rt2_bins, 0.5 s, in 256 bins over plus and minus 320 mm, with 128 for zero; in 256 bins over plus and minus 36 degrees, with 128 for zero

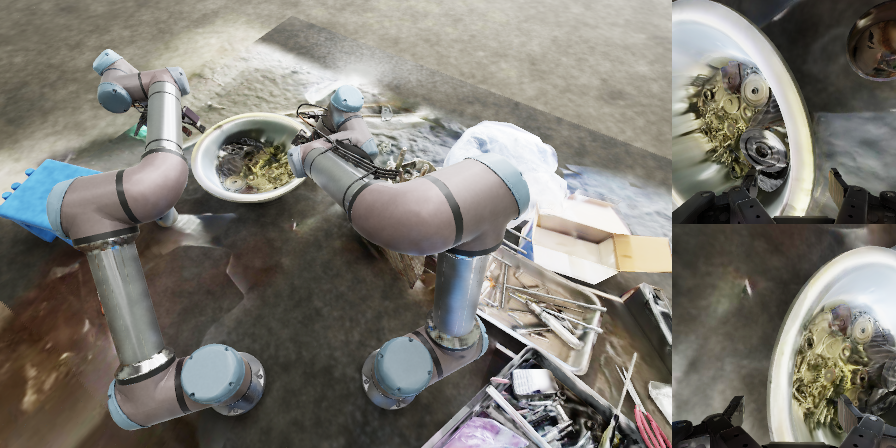R 633 11 162, 16 38 -91, 36 83 42, 87. L 781 402 161, 4 -50 -86, 30 83 -47, 70. Camera -105 -47 974, 52 -3 -85, -3 -100 1

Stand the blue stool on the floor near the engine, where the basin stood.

0 128 128 136 128 128 128 1 125 128 135 128 128 128 51
